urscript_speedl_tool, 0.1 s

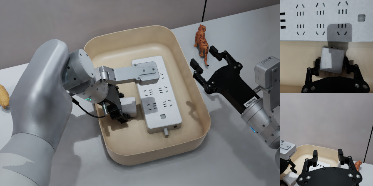R 139 609 486, -59 -9 80, 80 -6 59, 46. L -44 779 477, 35 90 27, 28 17 -94, 51. Camera 808, 0 83 55, 100 0 0

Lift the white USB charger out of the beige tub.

speedl(in_tool([-0.014, -0.028, -0.001, 0.06, -0.14, 0.31]), a=5) # right
rq_move(92) # right
speedl(in_tool([0.023, -0.012, -0.085, 0.00, 0.00, 0.00]), a=5) # left
rq_move(214) # left
